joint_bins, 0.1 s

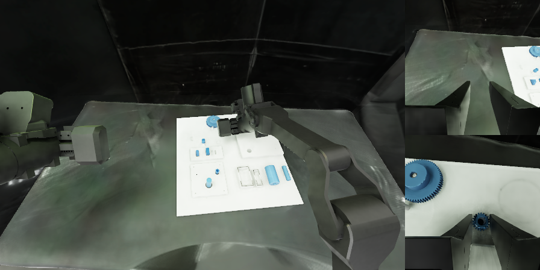R joints 12 136 107 -27 0 0, 576 -128 32, 56 12 -82, 20 -98 0, 19. L joints 1 70 73 -45 1 -1, 352 253 267, 75 0 -66, 2 -100 2, 21. Camera 153 -3 551, 59 2 -81, 2 -100 -1

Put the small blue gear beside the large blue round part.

128 128 130 127 128 128 27 128 128 128 128 128 128 63
